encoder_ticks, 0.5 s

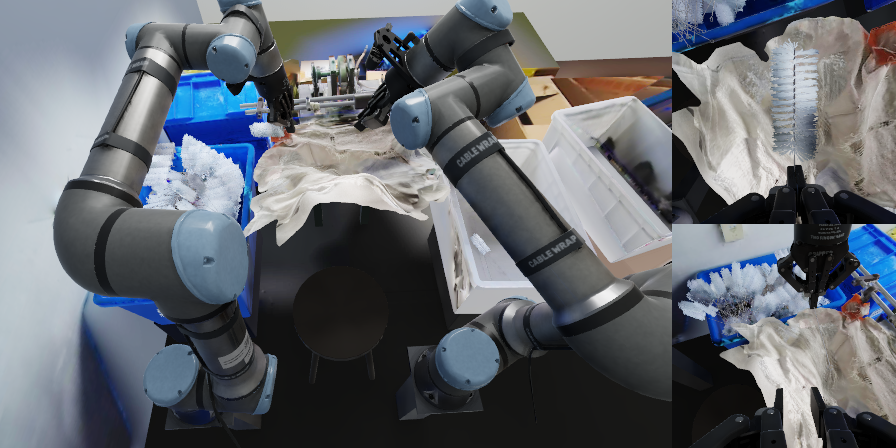R joints -63 -74 -96 -73 113 -38, 432 -111 469, 20 54 -82, 94 -34 1, 27. L joints -97 -101 -72 -98 78 -81, 539 56 363, -4 -20 -98, 96 -27 2, 3. Camera -174 -28 994, 55 -2 -83, -5 -100 -1
1336,1203,961,1217,3331,1620,27,949,900,1224,936,2938,1127,3

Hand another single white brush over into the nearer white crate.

1336,1203,961,1217,3331,1620,26,835,921,1303,835,2901,1060,0
